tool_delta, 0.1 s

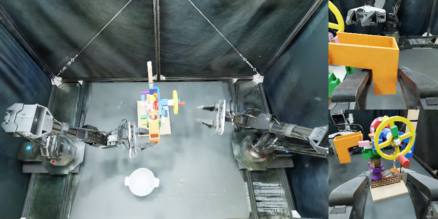R 163 822 368, -98 2 18, 18 -2 98, 44. L -28 862 268, 100 1 8, 8 2 -100, 32. Camera 1043, 1 90 43, 100 -2 0

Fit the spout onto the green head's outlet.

R500500500500500500501 L492500498500499500488
